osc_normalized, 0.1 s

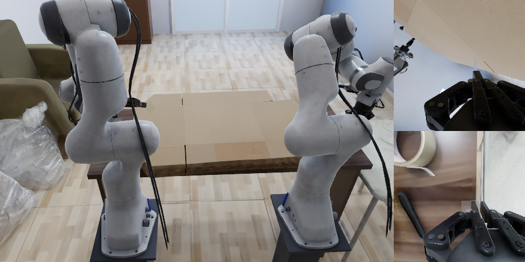R 453 -681 40, 9 10 -99, -3 -99 -10, 12. L 480 284 170, 37 -82 -44, 66 56 -50, 1. Camera -691 105 895, 80 -4 -60, -5 -100 0

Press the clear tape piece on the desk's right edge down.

[0.002, 0.012, -0.033, -0.006, 0.014, 0.009, 0.72, 0.026, -0.164, 0.008, 0.070, -0.071, -0.134, 1.00]
